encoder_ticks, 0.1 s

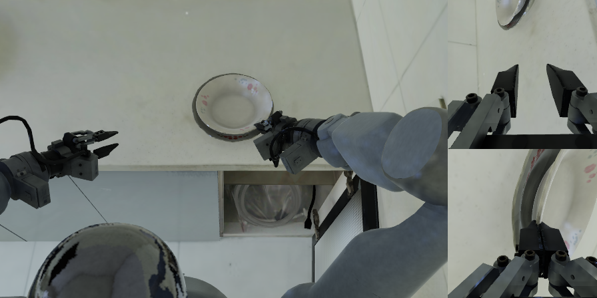R joints -89 -69 22 119 30 18 18, 500 -173 450, 53 48 -70, 51 47 72, 3. L joints 33 9 0 -137 -22 3 22, 417 149 521, 63 -60 -50, -57 8 -82, 30. Camera -17 -101 1327, 46 1 -89, 2 -100 0
1036,1263,2299,3397,2385,2256,2251,3,2420,2155,2050,486,1802,2084,2297,30

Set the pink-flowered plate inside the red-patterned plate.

1026,1265,2301,3398,2381,2249,2257,0,2420,2155,2050,486,1802,2084,2297,30
